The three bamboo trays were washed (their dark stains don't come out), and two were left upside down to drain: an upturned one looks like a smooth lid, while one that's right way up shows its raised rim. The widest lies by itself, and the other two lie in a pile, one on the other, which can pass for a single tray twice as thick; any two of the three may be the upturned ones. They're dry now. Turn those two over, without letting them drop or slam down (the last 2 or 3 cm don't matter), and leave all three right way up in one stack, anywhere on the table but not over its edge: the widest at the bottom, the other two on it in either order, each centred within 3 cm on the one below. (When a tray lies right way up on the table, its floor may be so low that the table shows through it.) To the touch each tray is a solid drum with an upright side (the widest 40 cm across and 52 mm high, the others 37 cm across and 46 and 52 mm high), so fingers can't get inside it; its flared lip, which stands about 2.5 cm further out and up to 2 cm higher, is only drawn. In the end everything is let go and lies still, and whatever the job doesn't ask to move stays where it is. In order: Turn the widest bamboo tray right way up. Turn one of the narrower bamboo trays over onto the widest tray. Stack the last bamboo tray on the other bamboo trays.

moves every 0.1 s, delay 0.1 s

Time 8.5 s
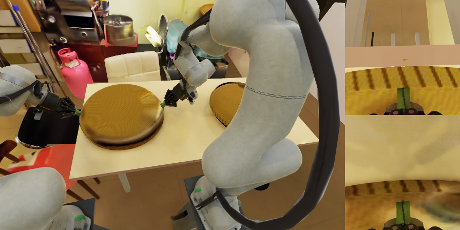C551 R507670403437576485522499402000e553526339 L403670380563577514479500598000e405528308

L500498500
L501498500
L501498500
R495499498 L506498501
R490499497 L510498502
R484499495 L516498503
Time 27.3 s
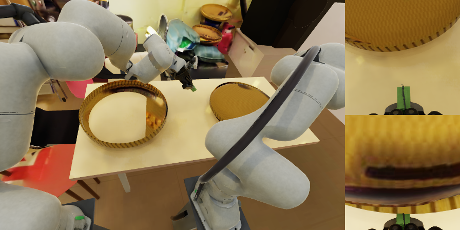C551 R687669417477597494486503599000e618565345 L551643414573567490487499401000e446550328

R487510500
R484504498
R481500497
R473497495
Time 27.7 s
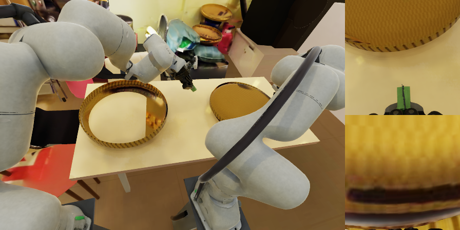C551 R685674417476597495486502599000e618564344 L551642413573567490487499401000e446550328

R465495493
R456494491e485454486
R448494489e483451484
R443494487
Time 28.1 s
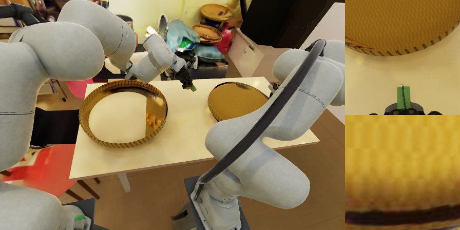C551 R678674417477597496487501599000e615559344 L551642413573567490487499401000e446550328

R442494485
R447494484
R451494484
R458495486
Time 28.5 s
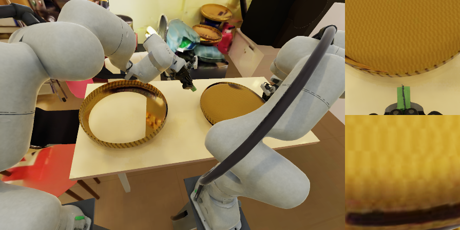C551 R665674416476597496487501599000e611550342 L551642413573567490487499401000e446550328

R464495488
R481491491
R495487494
R500481492502503504500
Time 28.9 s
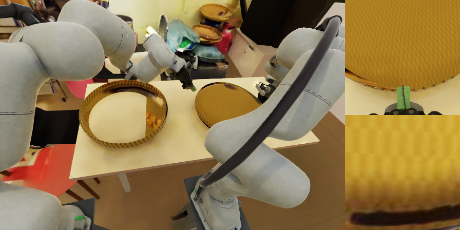C551 R658673414476597495486502599000e608544340 L551642413573567490487499401000e446550328

R501476487501505509500
R499469482501508516500
R498463483502510520500
R498460486504511523500
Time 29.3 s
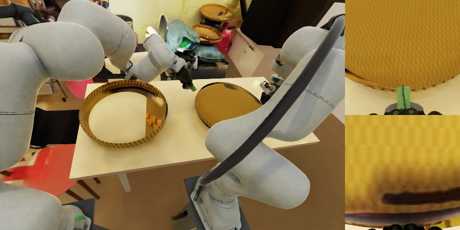C551 R659668409469595494490503599000e609543338 L551642413573567490487499401000e446550328

R497459488505510524500
R497460489505510524500
R497463492505510523500
R497473499506507517500
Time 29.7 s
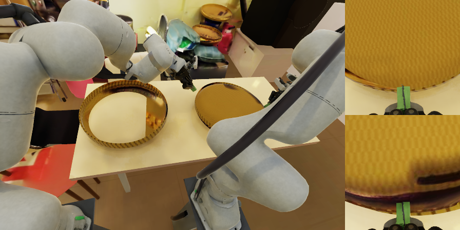C551 R659656402449586497501503600000e614543332 L551642413573567490487499401000e446550328

R497479502506506515500
R496484504505506514500
R496485505505506514500
R499487506505506513500e518513490
